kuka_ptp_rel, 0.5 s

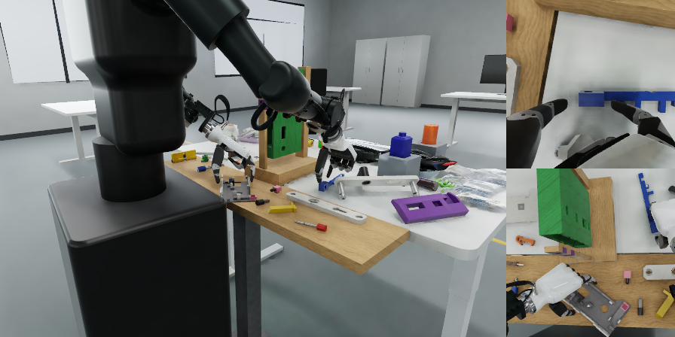R joints 31 -12 48 62 -124 21 -6, 452 -160 39, -9 24 -97, 95 31 -1, 47, tips -2 102 205, -4 169 213, -13 120 143, -34 125 145, -52 130 146. L joints -50 18 17 -93 90 20 30, 254 5 30, -26 -43 -87, 85 -52 0, 90, tips 10 80 206, 12 188 214, 20 120 144, 41 126 145, 59 131 145. Camera -231 -769 348, 55 78 -30, 81 -58 -1

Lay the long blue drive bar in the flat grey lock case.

R: GRIP(44.3)
L: PTP_REL {A1 0.30, A2 -0.41, A3 0.02, A4 0.56, A5 0.03, A6 0.21, A7 -0.09}
L: GRIP(91.1)
